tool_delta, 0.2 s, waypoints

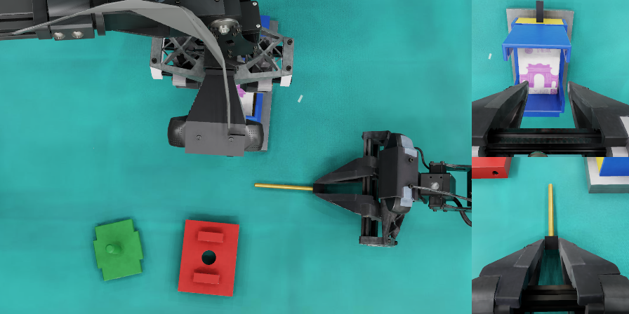R 115 784 109, -86 50 7, 8 0 100, 13. L -22 647 222, -3 100 0, -100 -3 6, 39. Camera 800, -1 98 19, 100 1 0

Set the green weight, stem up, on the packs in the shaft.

R516502490500500500487 L558537467503500493497
